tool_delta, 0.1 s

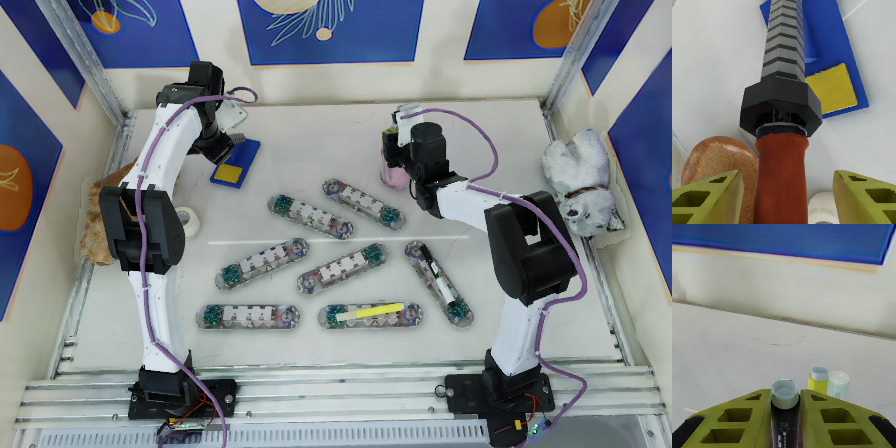R 113 792 692, -28 31 91, 96 0 29, 14. L -296 803 668, -18 91 38, 74 37 -55, 45. Camera 956, -2 86 50, 100 2 0

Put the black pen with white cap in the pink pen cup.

R489499506500498501486 L500500500500500500501
